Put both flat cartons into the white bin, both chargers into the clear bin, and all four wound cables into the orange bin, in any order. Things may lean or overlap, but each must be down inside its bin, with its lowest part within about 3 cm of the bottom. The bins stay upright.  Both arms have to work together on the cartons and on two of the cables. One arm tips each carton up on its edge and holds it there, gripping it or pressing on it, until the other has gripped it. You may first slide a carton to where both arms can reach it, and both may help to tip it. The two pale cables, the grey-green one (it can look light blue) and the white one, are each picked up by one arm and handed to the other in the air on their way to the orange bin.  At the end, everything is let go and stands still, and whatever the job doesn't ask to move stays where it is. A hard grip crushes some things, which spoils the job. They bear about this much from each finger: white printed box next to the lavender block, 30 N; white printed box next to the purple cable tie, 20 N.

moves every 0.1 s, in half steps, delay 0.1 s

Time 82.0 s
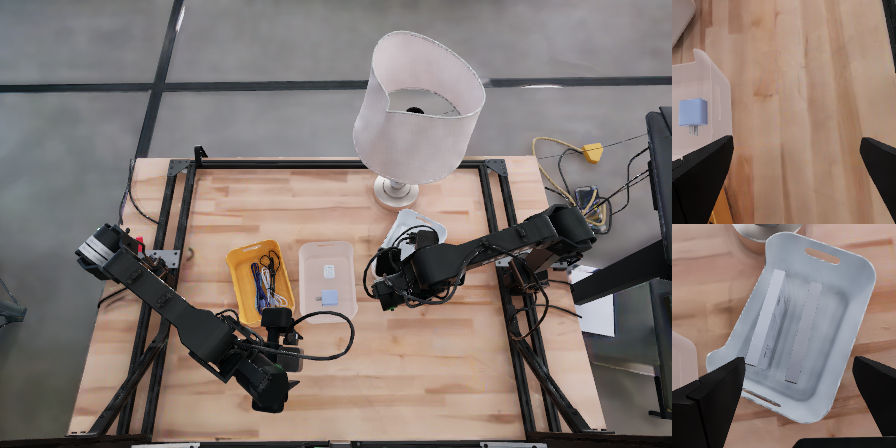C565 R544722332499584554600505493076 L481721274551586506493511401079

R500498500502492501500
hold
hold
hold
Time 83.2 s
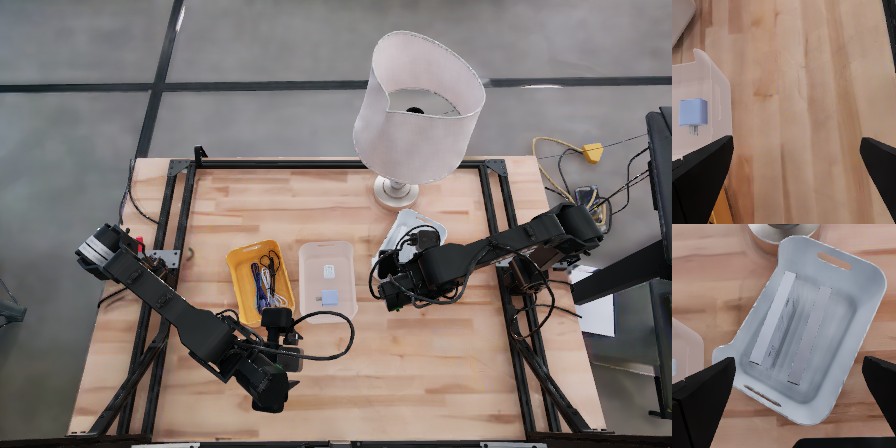C565 R543722331496584554600506497078 L481721274551586506493511401079

hold
hold
hold
hold
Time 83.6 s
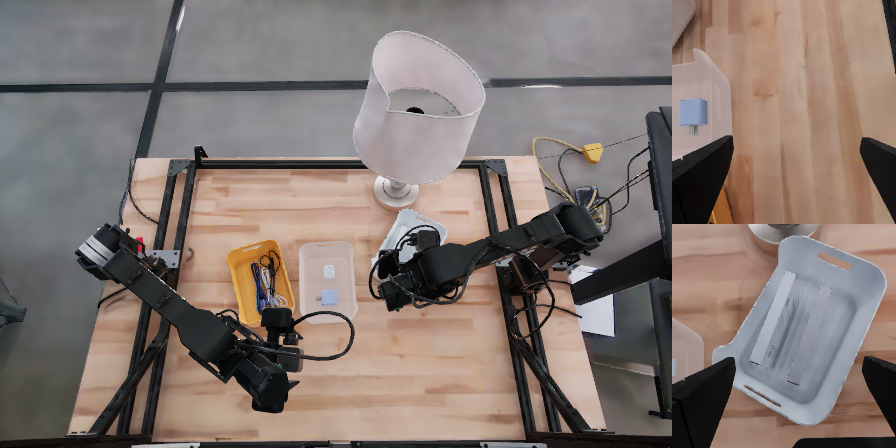C565 R543722331496584554600506497078 L481721274551586506493511401079

done
